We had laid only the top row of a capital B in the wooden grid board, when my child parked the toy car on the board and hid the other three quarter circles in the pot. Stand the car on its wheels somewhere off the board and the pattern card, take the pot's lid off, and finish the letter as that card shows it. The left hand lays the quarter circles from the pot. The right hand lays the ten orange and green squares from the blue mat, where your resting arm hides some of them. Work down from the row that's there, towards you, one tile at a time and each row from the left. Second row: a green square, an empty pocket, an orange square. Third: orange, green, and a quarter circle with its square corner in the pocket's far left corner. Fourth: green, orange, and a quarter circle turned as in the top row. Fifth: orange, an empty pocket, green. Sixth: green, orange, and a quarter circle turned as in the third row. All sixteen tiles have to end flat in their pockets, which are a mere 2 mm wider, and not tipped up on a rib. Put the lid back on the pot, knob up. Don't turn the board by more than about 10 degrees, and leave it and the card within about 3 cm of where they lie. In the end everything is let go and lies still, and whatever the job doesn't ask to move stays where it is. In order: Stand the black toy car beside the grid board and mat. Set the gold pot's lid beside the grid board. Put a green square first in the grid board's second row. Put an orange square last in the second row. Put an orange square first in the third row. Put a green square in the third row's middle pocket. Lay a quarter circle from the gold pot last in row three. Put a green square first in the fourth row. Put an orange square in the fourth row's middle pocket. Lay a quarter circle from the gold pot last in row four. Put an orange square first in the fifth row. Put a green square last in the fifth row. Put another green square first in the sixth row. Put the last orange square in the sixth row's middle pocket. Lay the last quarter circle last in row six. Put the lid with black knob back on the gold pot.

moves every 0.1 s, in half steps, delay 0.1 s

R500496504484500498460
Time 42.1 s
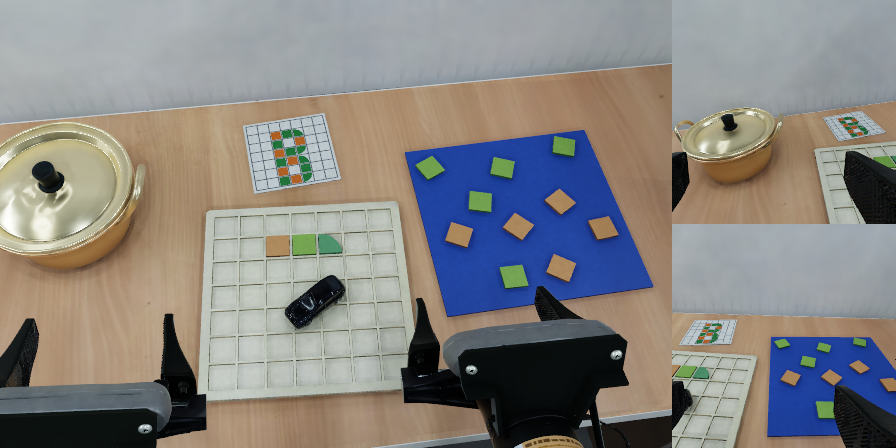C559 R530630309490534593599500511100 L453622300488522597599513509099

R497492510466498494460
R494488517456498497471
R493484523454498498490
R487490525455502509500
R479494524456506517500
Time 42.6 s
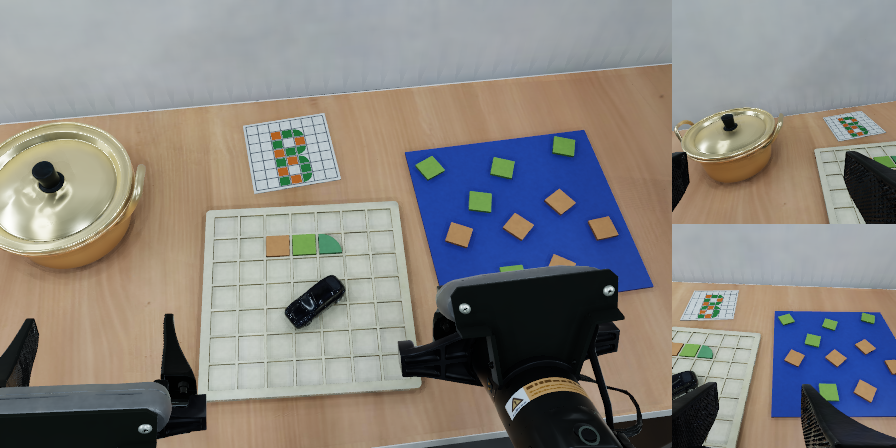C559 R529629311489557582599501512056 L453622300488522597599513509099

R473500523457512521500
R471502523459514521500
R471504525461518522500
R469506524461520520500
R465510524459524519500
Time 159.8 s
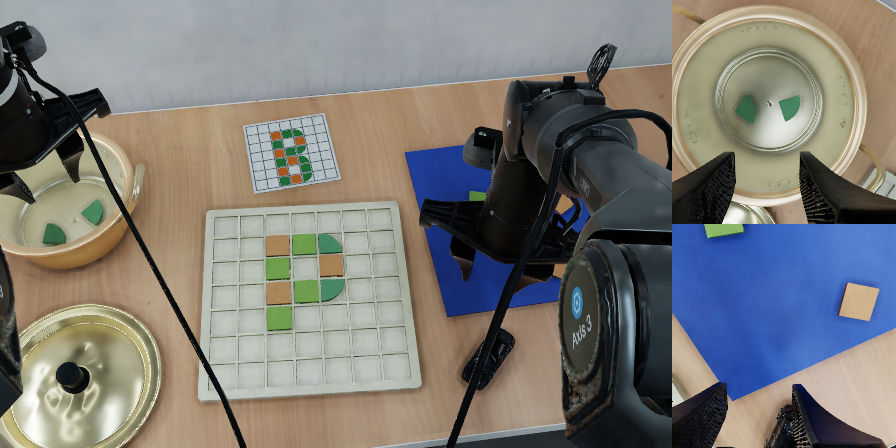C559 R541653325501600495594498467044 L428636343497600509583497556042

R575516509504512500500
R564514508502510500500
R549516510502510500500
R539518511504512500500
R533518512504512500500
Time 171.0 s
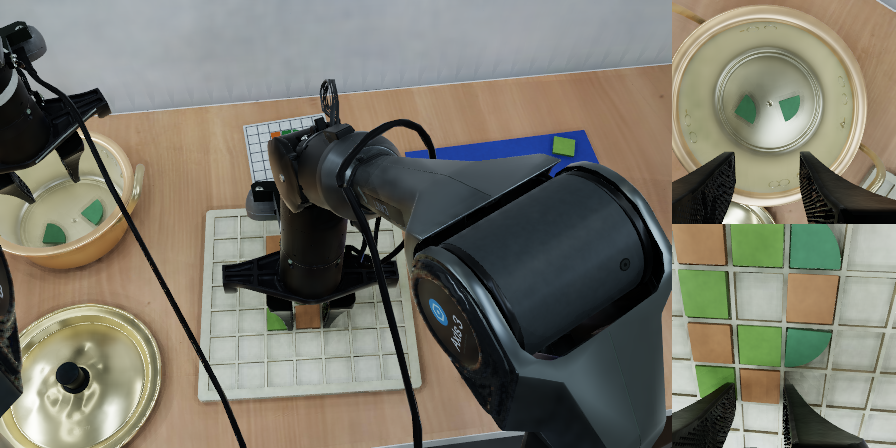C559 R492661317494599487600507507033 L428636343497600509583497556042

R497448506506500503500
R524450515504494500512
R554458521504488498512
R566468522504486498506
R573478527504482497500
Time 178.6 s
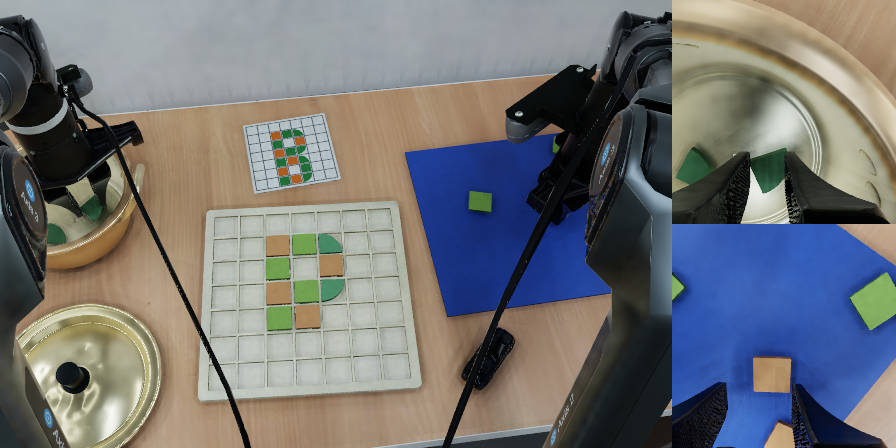C559 R565660351499600498578502562044 L429658352500600499585500553023

L522364488525490507500
L546374471522480505500
L566418454510474499500
L571454444502474496500
L571474442498476496500
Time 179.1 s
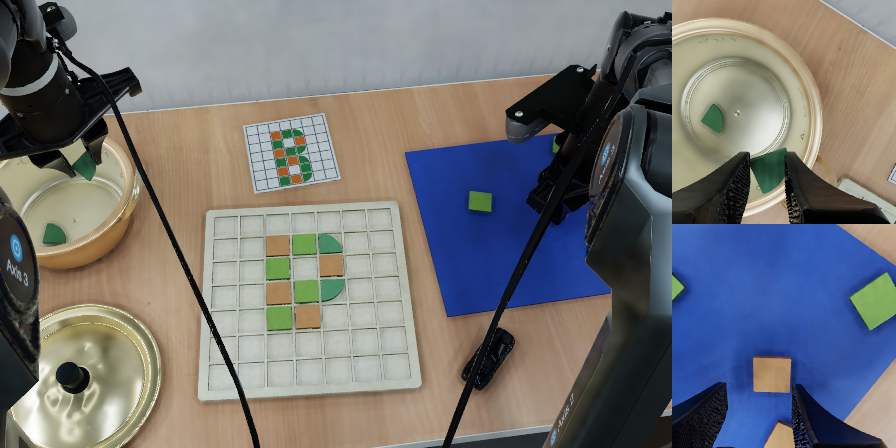C559 R565660351499600498578502562044 L436636349496599513580495560023

L547484459498484498500
L545488463498482498500
L552492456496480498500
L565494447494478497500
L547492461496484498500
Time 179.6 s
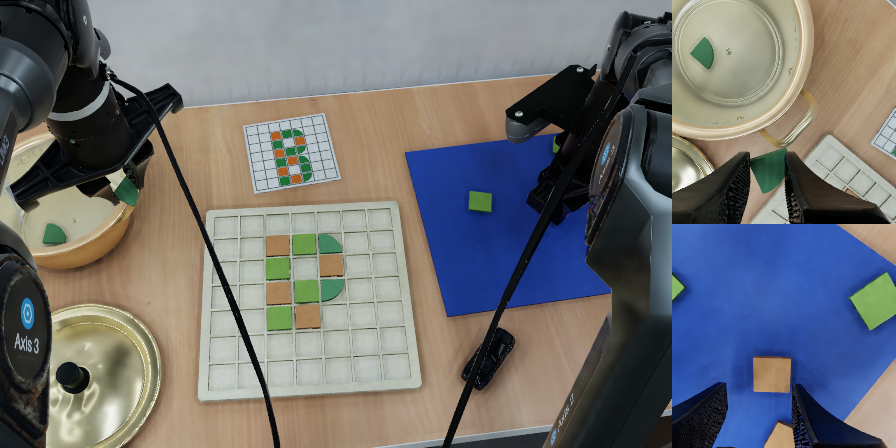C559 R565660351499600498578502562044 L450635339497600509571496570023

L547498461496484498500
L552502456494480499500
L565506447494478499500
L545502463496482500500
L543508465496482500500
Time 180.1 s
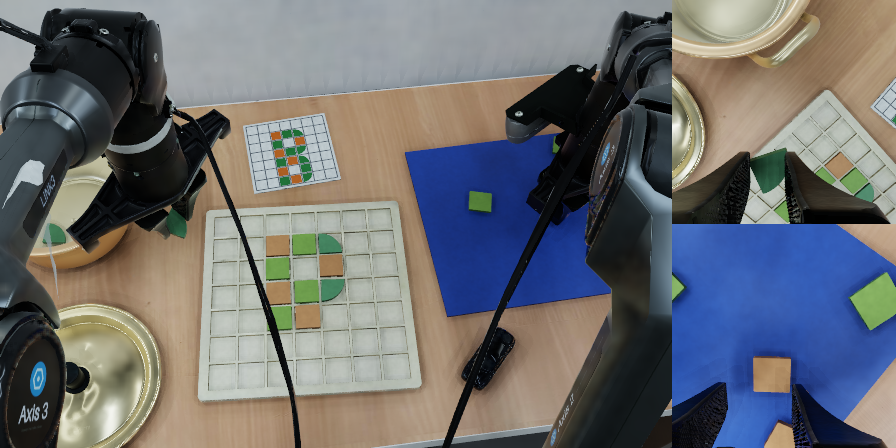C559 R565660351499600498578502562044 L461636331497600505564498577023

L549514462496480502500
L560522453496478502500
L542514469500484502500
L542518473504482500500
L548524472506480501500
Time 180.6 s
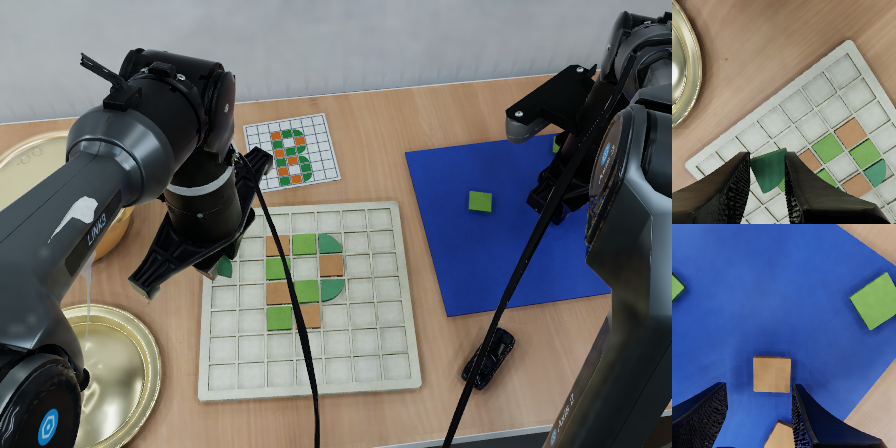C559 R565660351499600498578502562044 L471641323495600501555502584024

L557532465506478501500
L541520477504484500500
L540526485506482501500
L544534489506482501500
L548544488504480500500
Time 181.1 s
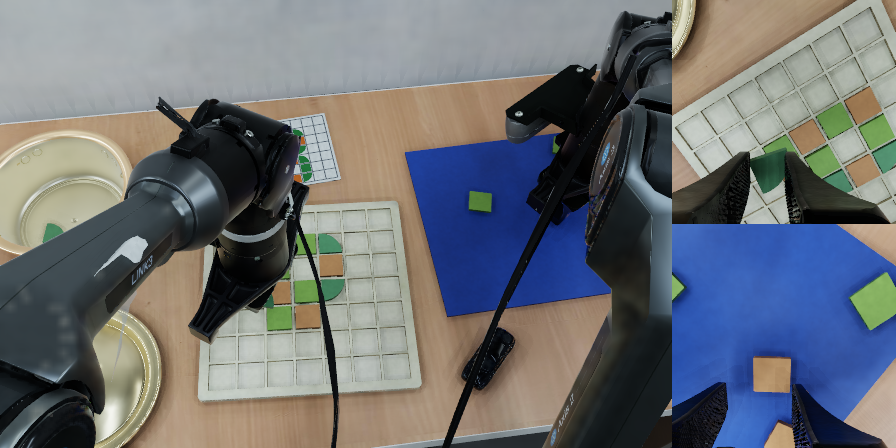C559 R565660351499600498578502562044 L481647318494600503545500589023

L537538490502482500500
L532530498502482500500
L530524504502482502500
L528522503502482502500
L525516507502484502500
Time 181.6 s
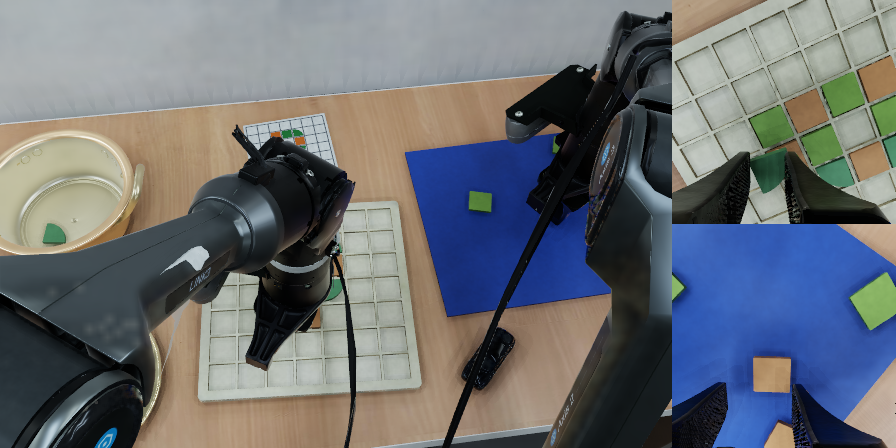C559 R565660351499600498578502562044 L489655315492600503533500594023

L517506510504488500500
L515502512504494498500
L515502512
L517506510
L515504510
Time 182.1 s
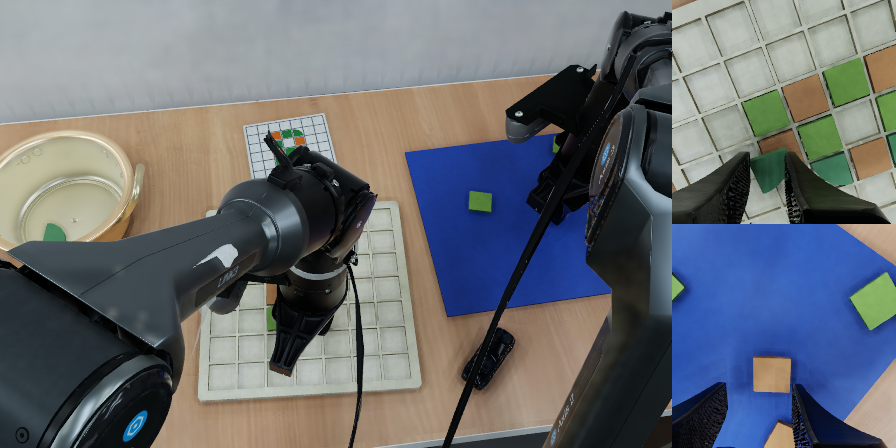C559 R565660351499600498578502562044 L492657316492600504529499596023

L515504512
L515504512
L511502511
L507498509
L503496508
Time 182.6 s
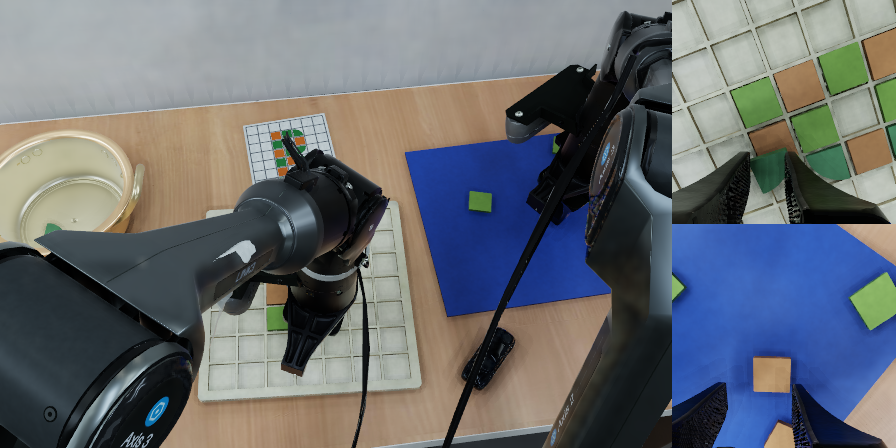C559 R565660351499600498578502562044 L494659317492600504529499596023

L503496506
L503496506
L503496508
L503496506
L503496506
L503496506
L503496508
L503496508
L501498506
L502498504
L502498504
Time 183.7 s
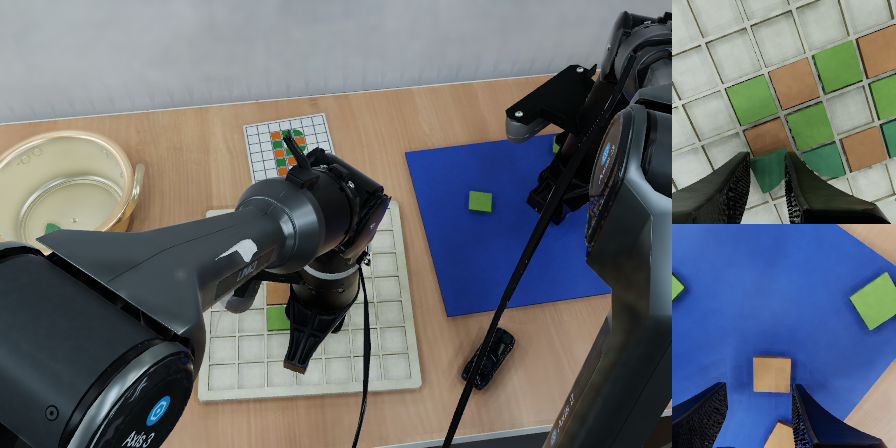C559 R565660351499600498578502562044 L495658317493600504529498596023

L500498504
L502498504
L502498504
L502498504
L502498504
L502498504
L502498504
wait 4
L502502500
L506504499500500498500
L510506499
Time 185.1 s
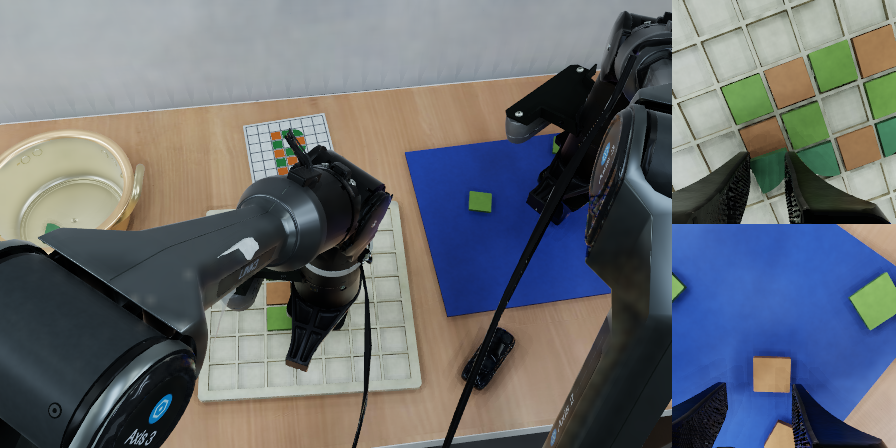C559 R565660351499600498578502562044 L495658318493600505529497596023

L510506499
L510508499
L512506499
L510504499
L510504499
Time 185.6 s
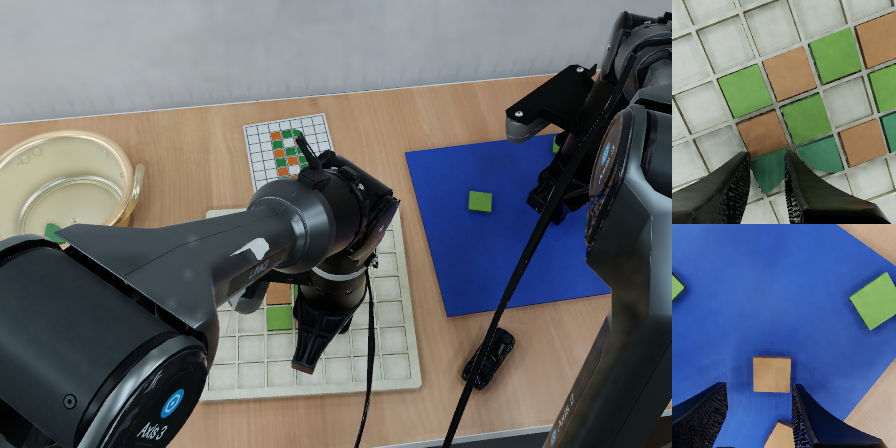C559 R565660351499600498578502562044 L497660318493600505529498596023

L506502499
L504502498
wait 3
L502502500
L504500500
hold
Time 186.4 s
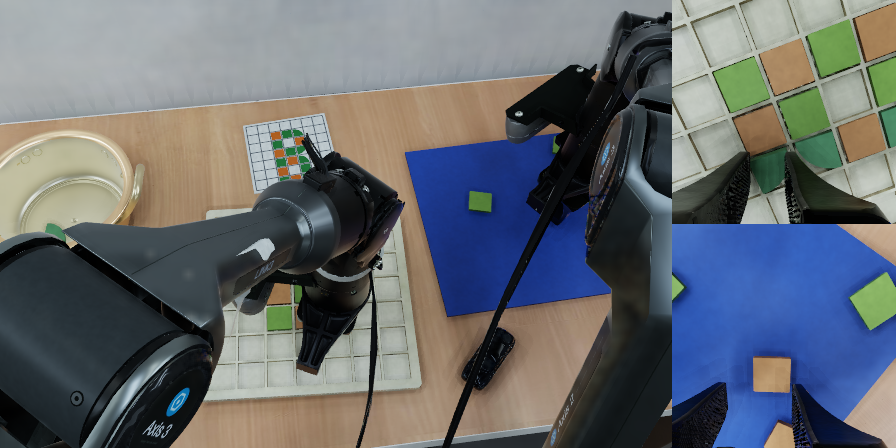C559 R565660351499600498578502562044 L498660318493600505529497596023

L504500500
hold
hold
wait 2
L502500498502500500514
L500500498502500500509
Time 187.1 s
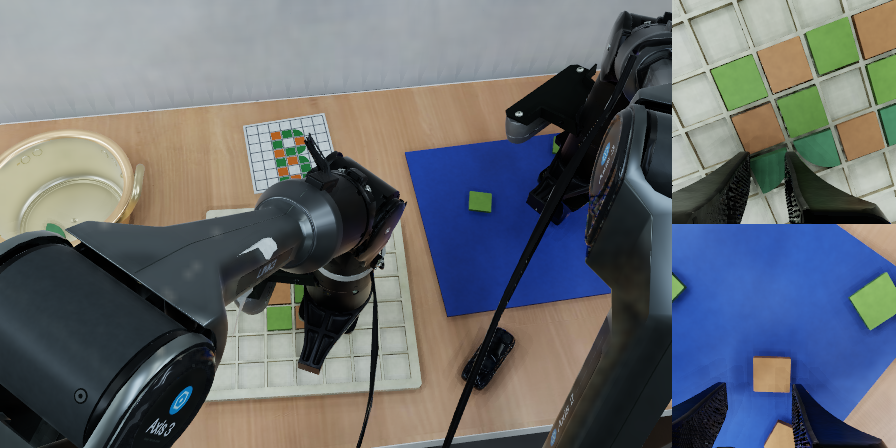C559 R565660351499600498578502562044 L498660318493600505529497596028

hold
hold
L496500498
L496500498
L496500498
L496500498
L496500498
L496500498
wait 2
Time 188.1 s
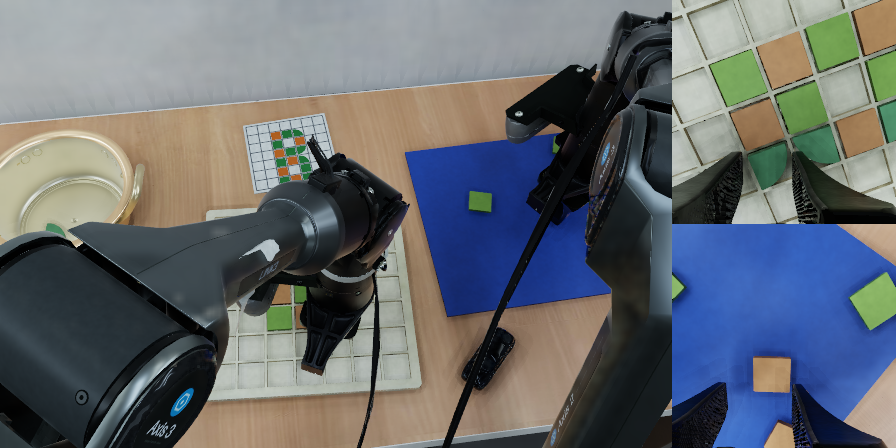C559 R565660351499600498578502562044 L498660318493600505529497596033

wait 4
R502504504
R503508508
R503512510
R505514513
R505518511
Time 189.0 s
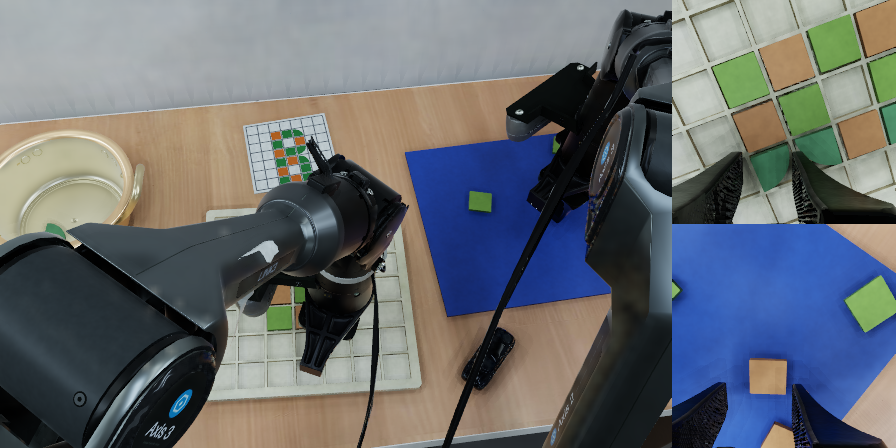C559 R565660352499600499578501562044 L498660317493600505529497596033

R503514506
R502510504
R502508502
R502508502
R502508502
R502508502
R502508502
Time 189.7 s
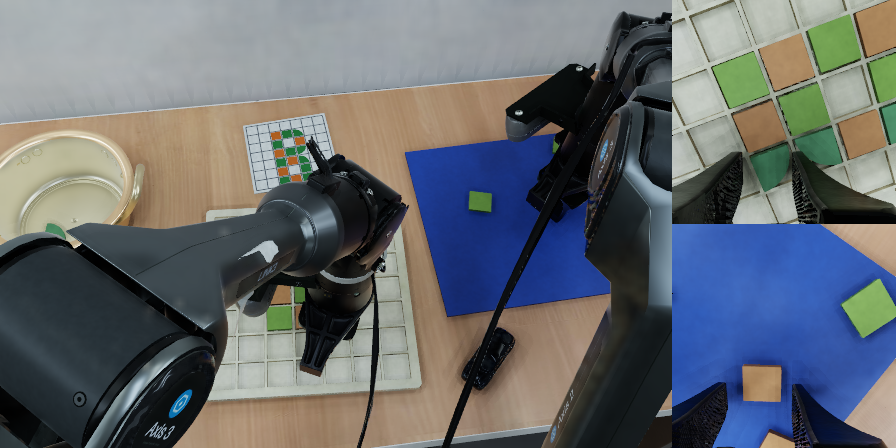C559 R566662353499600499578502562044 L498660317493600505529497596033

R502506502
hold
hold
hold
hold
R500500500500500500473
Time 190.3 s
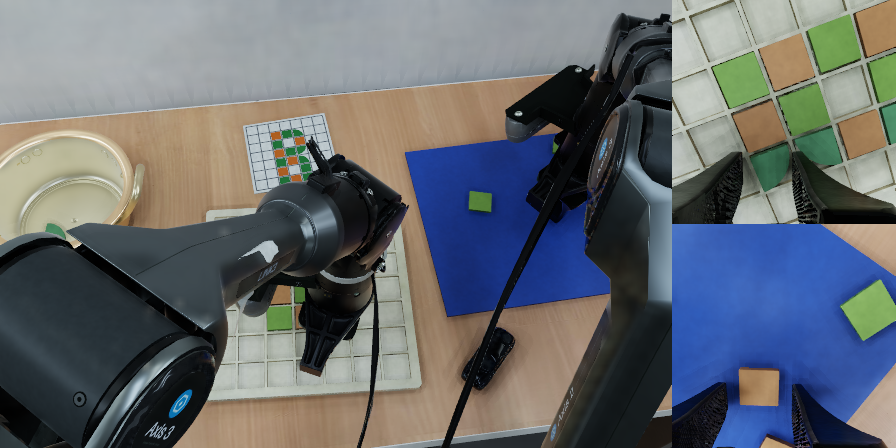C559 R566662353499600499578502562044 L498660317493600505529497596033

R500500500500500500473
R500500500500500500486
R500500500500500500495
R500500500500500500494
R500500500500500500494
R500500500500500500504
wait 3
R500490502502500498500 L502490504502500498500
R502480504506500497500 L503480506505500495500
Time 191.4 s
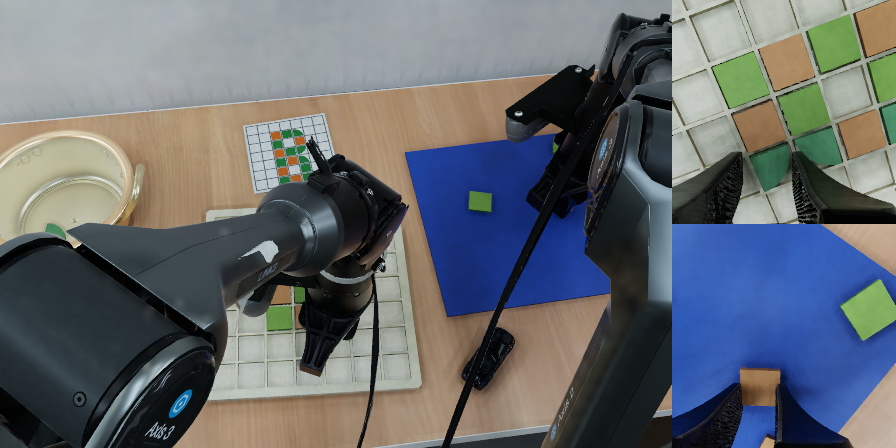C559 R566662353499600499578502562024 L498660318493600506529497596033

R502464504506500499500 L503464506504500497500
R500448504 L503454504
R476450483500506498500 L489440507500498498510
R450456464496512500500 L474428511498496498510
R443468455494516499500 L471432511496494498505
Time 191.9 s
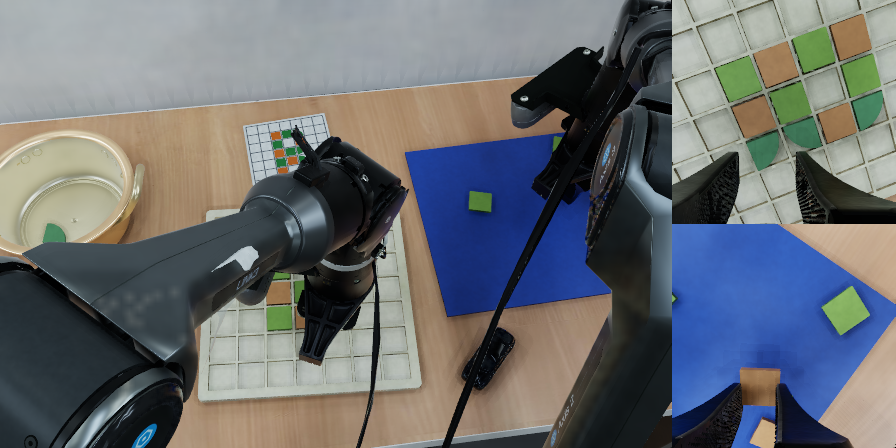C559 R565654354501600503580498560024 L498650319495599509528492596042

R430484447492516499500 L452446516494494497500
R426492443492516499500 L439458521494494497500
R425494441492516499500 L431464524494494497500
R424496443494518499500 L428466526494494497500
R424496443494518499500 L426466525494494497500
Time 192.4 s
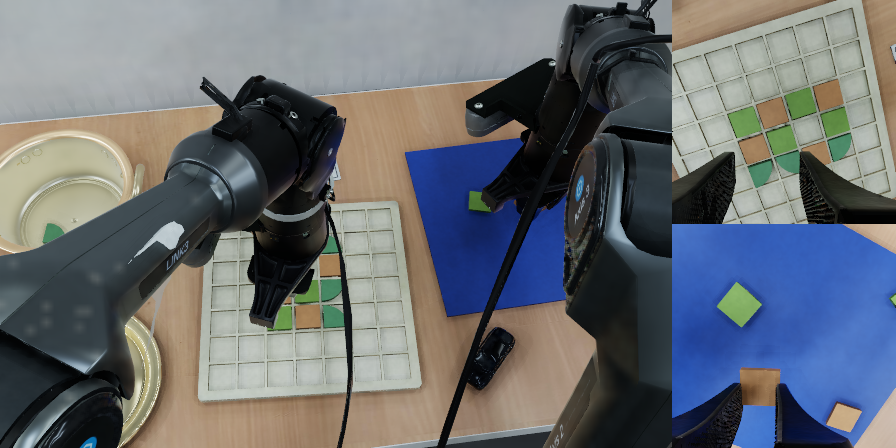C559 R552652345502600498585500553024 L487642323496600507523494597042

R428498443496518498500 L428468526496496498500
R428498445496518498500 L428470528498496496500
R428498445496518498500 L426472529500496496500
R430498447496518498500 L428474530500496496500
R428500445496518498500 L428476532502496496500
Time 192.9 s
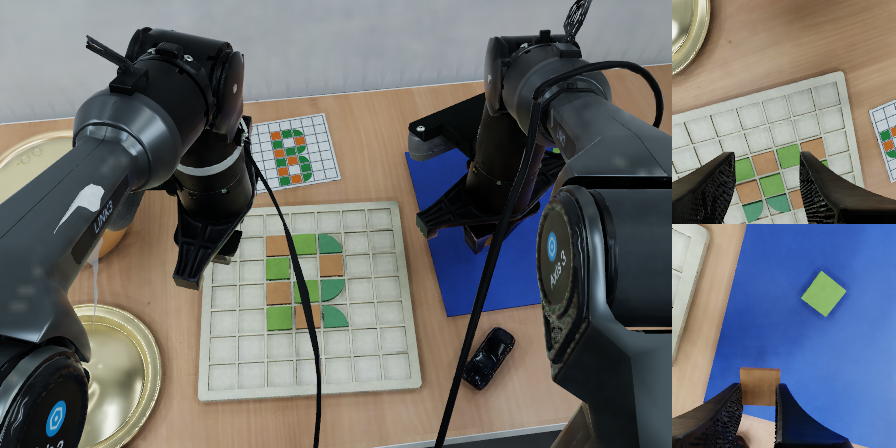C559 R537651334503600495591499542024 L471637329497600506519495598042

R428500443496518498500 L425480533504494497500
R430500443494516497500 L428484532504494497500
R431500441494518497500 L427490534502494498500
R429500439494518497500 L427496538502496498500
R431500439494518497500 L427498538502496498500
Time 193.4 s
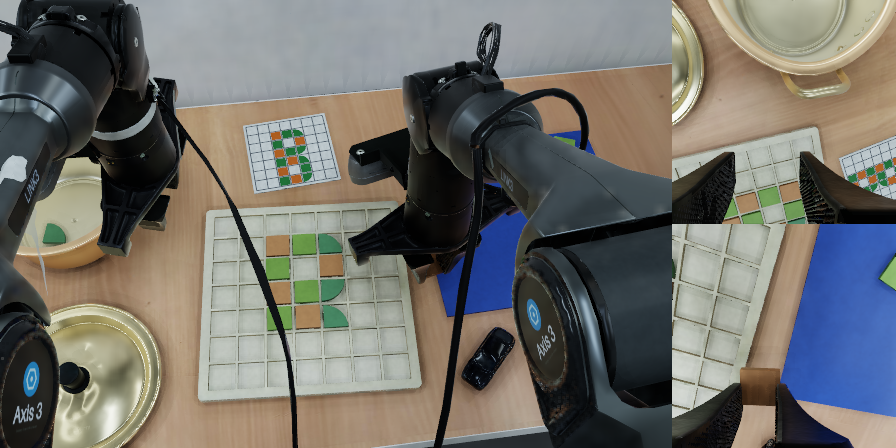C559 R522651325505600494594498533024 L456633336497599511514490599042

R429500437492520497500 L427500540502496498500
R427502437492520497500 L427502542502496498500
R429502435492520497500 L428504542502496498500
R429504439492520497500 L431512540500496498500
R428504443492520497500 L435520537498494498500
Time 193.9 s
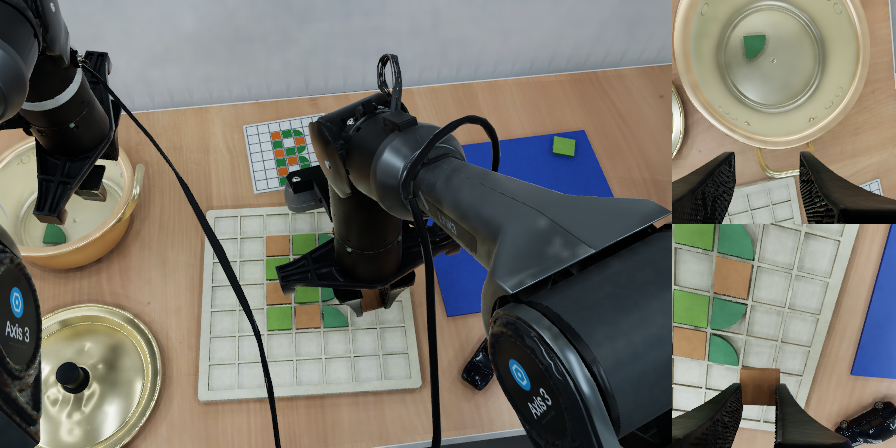C559 R507651316506599492597496523024 L440633344496599513510487599042

R432506449493520495500 L442524533496494498500
R452506464492514497500 L461520522
R460512477492514497500 L480510512
R465520486492514497500 L492504503
R467522488493516495500 L496502502
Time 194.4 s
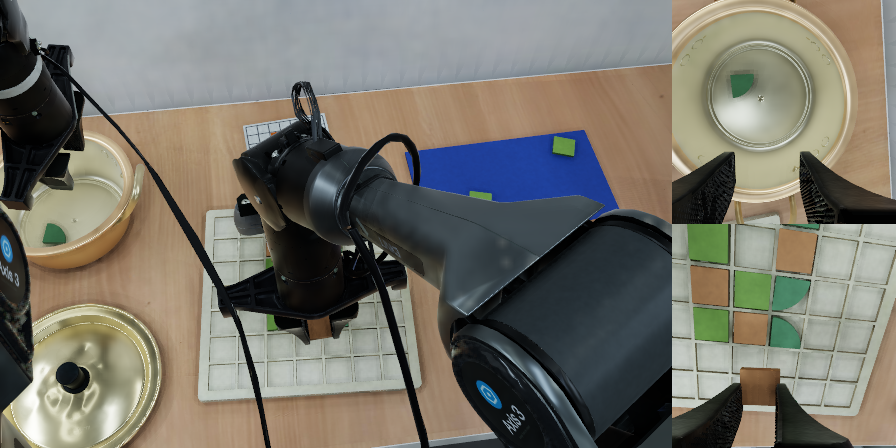C559 R495653310508599489599494513024 L431636348495599513506488599042

R469520488494514497500 L498504502
R479512491496510498500
R481510494498506500500
R483510494
R481512494
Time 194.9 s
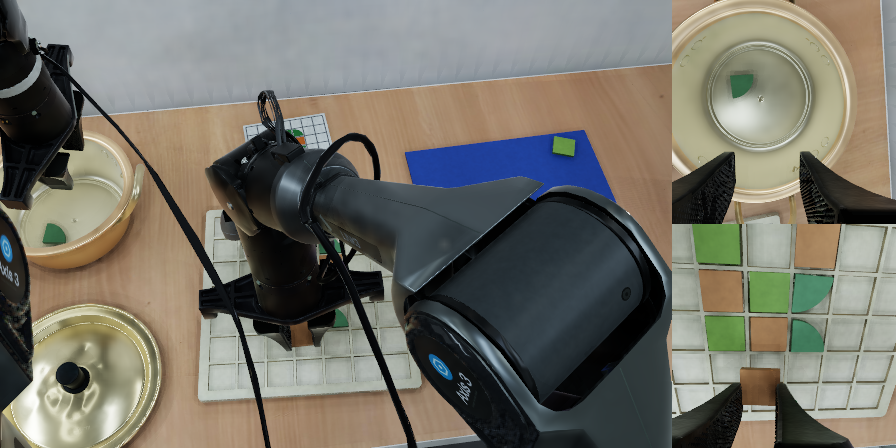C559 R491656310509599487599492508024 L431636349496599512506488599042

R481512494
R481512494
R483512494
R487508494
R491504493
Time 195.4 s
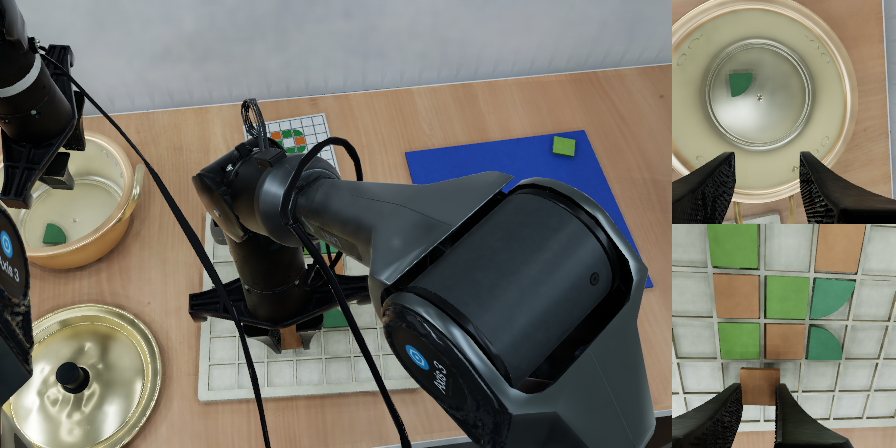C559 R488658310509599487599492508024 L431637349497599512507488599042

R493502493
R495500493
R495500493
R495500493
R495502491
R495502491
R497502494
R497502494
R497500494
R497500496
R497500494
R499500494
R499502494
R499502494
R499502494
R499502494
R503494488
R508488481
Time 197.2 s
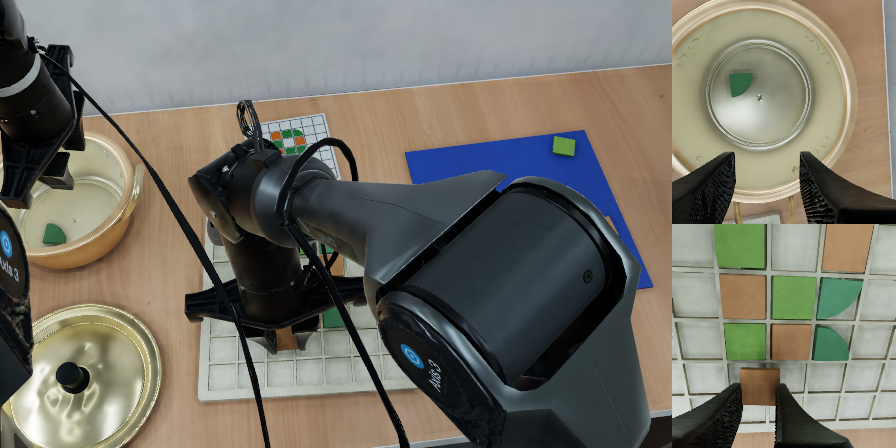C559 R488658310508599487599492507024 L431637349497599512507488599042

R504496486
R499504490
R497508492
R497508496
R496510498
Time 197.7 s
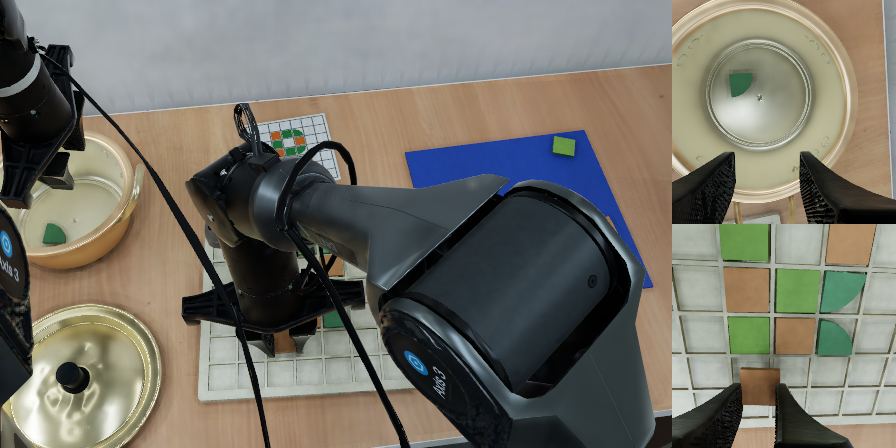C559 R487658308509599487599492507024 L431637349497599512507488599042

R494508499
R492508501
R490506503
R490506503
R492506503
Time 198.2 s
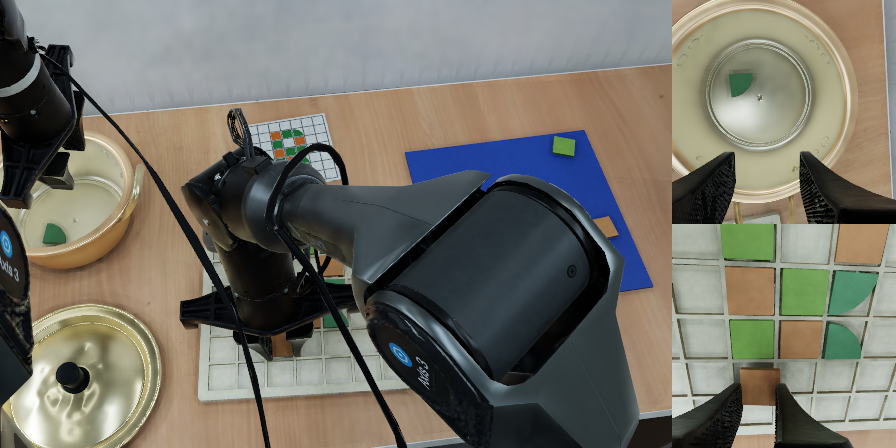C559 R486660309509599486599492507024 L431637349497599512507488599042

R492506503
R494502501
R496500502
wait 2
R496500500500498500500
R496500500
hold
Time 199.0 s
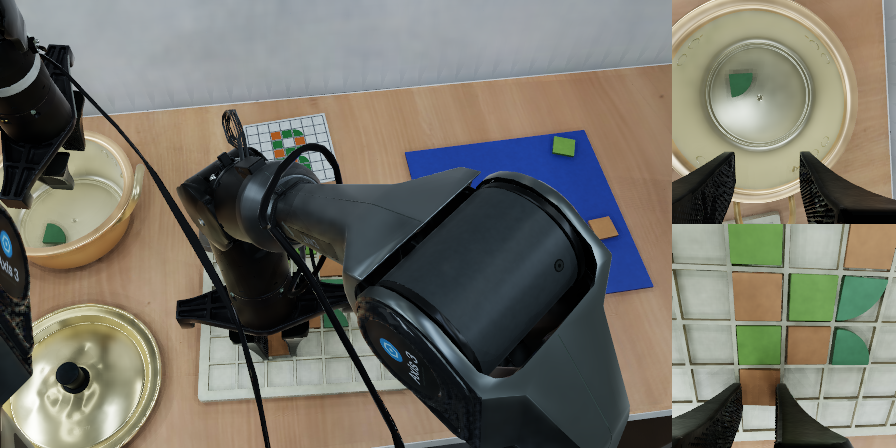C559 R485661309509599486599492507024 L431637349497599512507488599042

hold
hold
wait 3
R498500500500498500514
R498500500500498500510
hold
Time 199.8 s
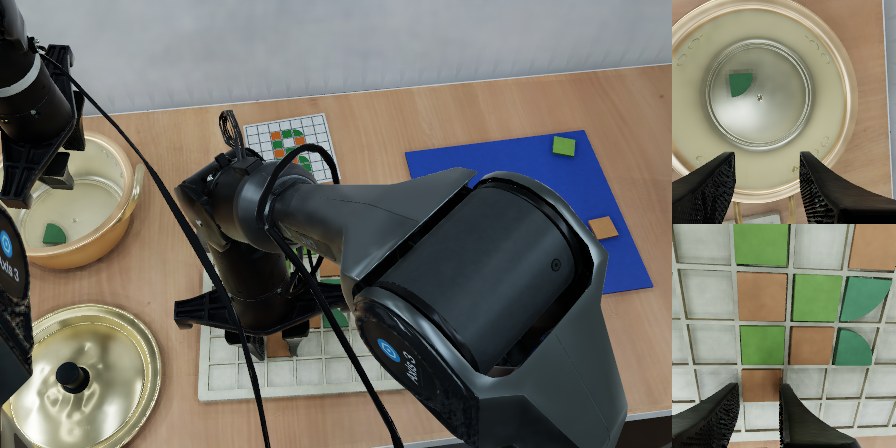C559 R485661309509599486599492508034 L431637349497599512507488599042

hold
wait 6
R498488502502500504500
R496478503505500507500
R496462503505500505500
R498450502
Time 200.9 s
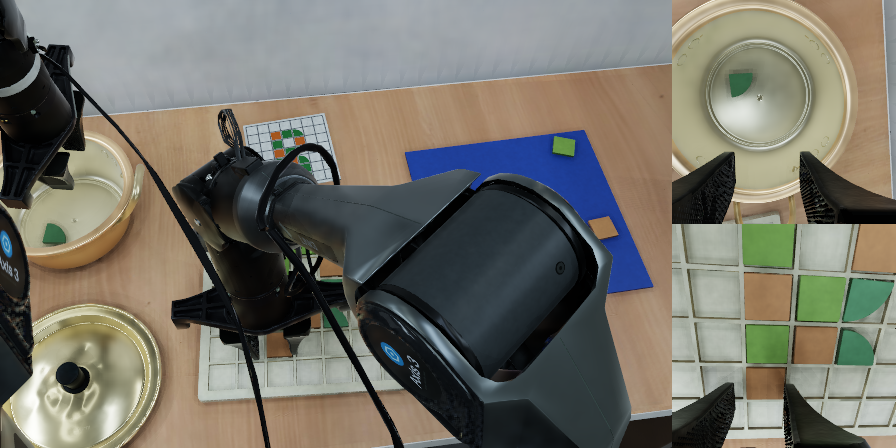C559 R484659309507599488599494509034 L431637349497599512507488599042

R524456517502504502511
R551466532502506500511
R562476540504508500506
R567484544504508500500
R575490547504506498500
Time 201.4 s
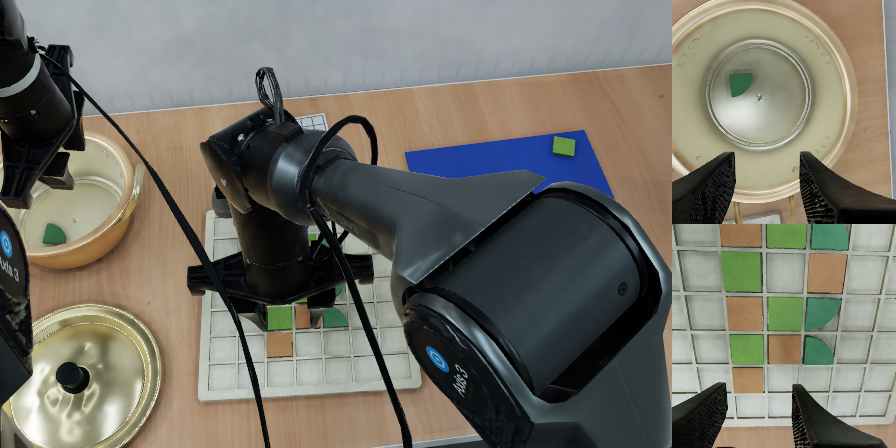C559 R490652316504599490600497504044 L431637349497599512507488599042

R579494548504506498500
R581496546504506498500
R581498548504506498500
R579498548506506499500
R577498550506506499500
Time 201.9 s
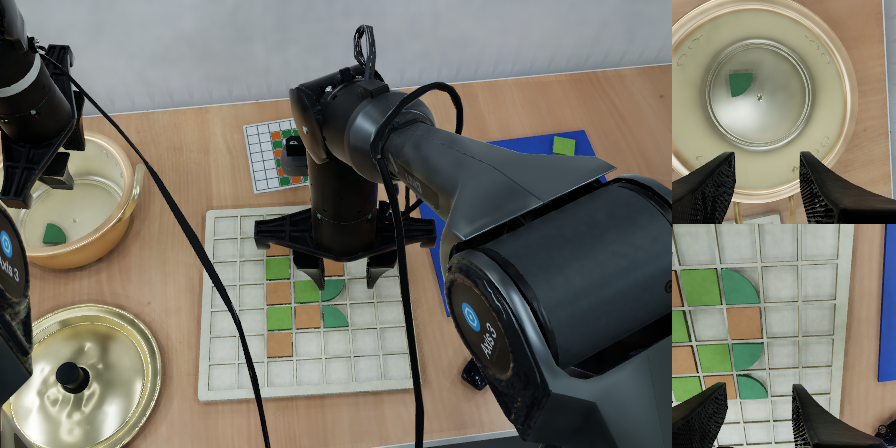C559 R505652325503600491600497498044 L431637349497599512507488599042

R576498553506506499500
R574500555506504499500
R576502555506504499500
R576502555506506499500
R576502555506506501500
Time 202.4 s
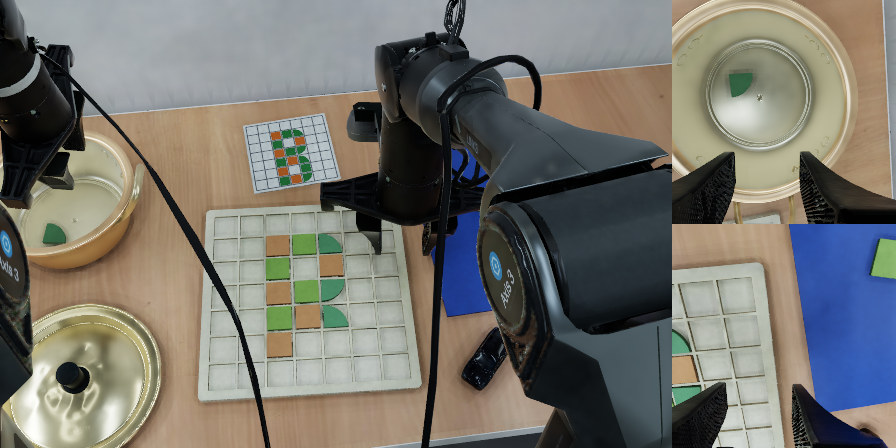C559 R520651336501600493600498493044 L431637349497599512507488599042

R576504555506506501500
R576506553506506499500
R569506549506506499500
R550504534504504498500
R541514527504504498500
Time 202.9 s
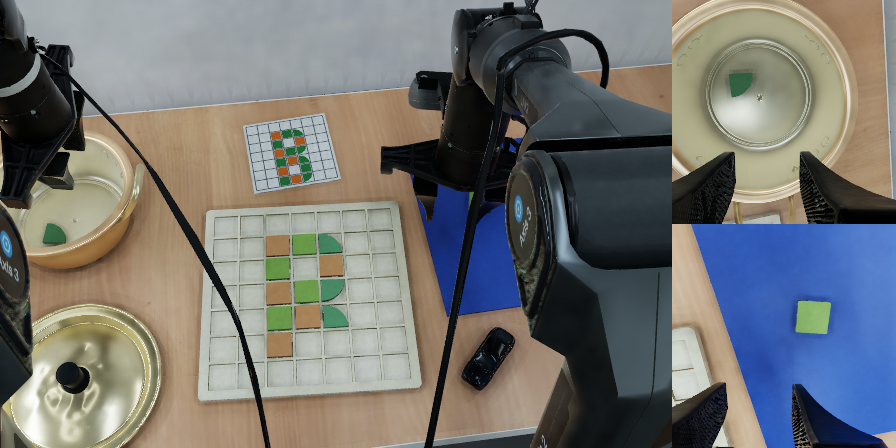C559 R533652346500600496599500488044 L431637349497599512507488599042

R534522522504504500500
R532524522506506501500
R528522519506506501500
R518512514
R515510512
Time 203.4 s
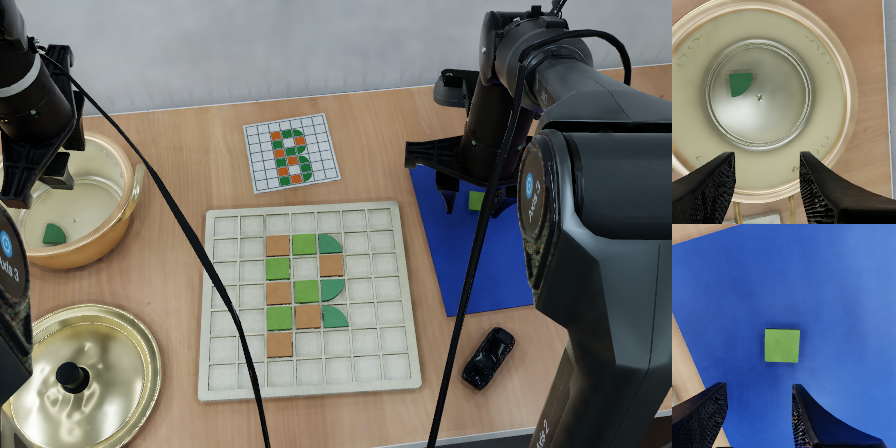C559 R538656349500600498599500486044 L431637349497599512507488599042

R515510510
R515512512
R515512512
R514510514
R512510514
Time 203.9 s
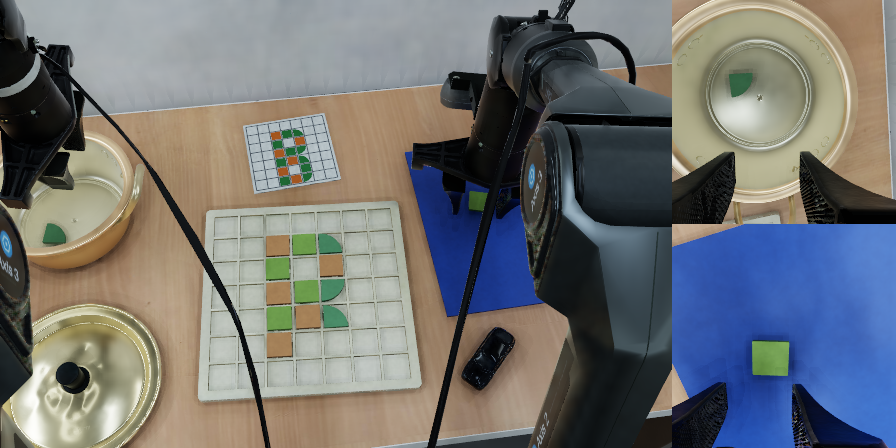C559 R540659350500600498599500486044 L431637349497599512507488599042

R511506511
R507504507
R505502505
R505500505
R505500505
R505500505
R505500505
R505500505
R506500503
R504500502
